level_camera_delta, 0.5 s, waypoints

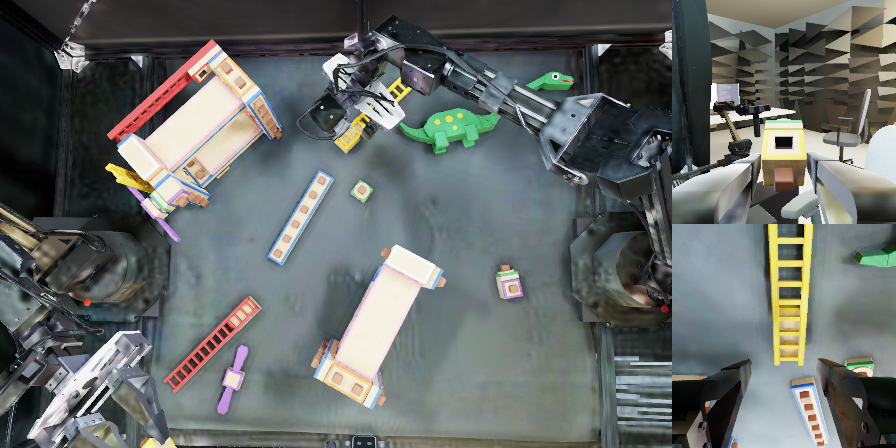R -19 794 263, -27 93 -24, 70 1 -72, 55. L -233 502 -192, 75 -19 -64, -65 1 -76, 30. Camera 862, -6 99 10, 100 6 0

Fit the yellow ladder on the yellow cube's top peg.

R494536490499499499501 L500500500500501499470
